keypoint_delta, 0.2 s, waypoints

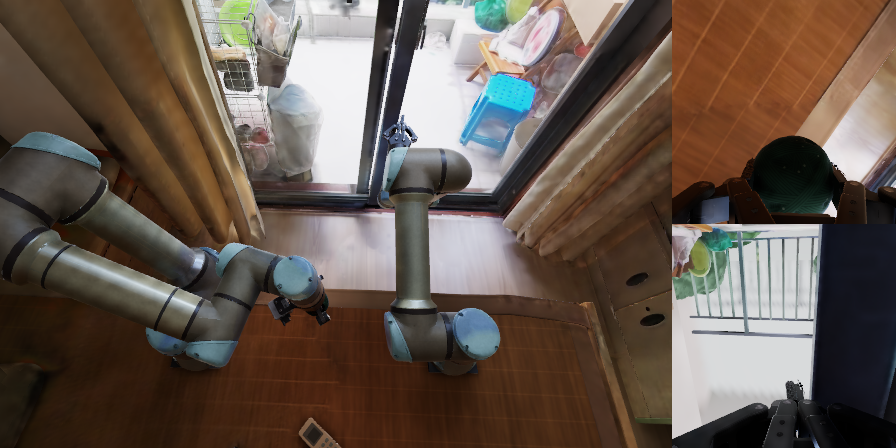R 257 933 948, 15 -26 95, -99 0 16, 0. L -39 899 258, 8 99 14, -50 -8 86, 62. Camera 1057, 1 88 48, 100 -2 0

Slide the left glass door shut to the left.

R437499500498501501498501500 L510584452516508444464496506
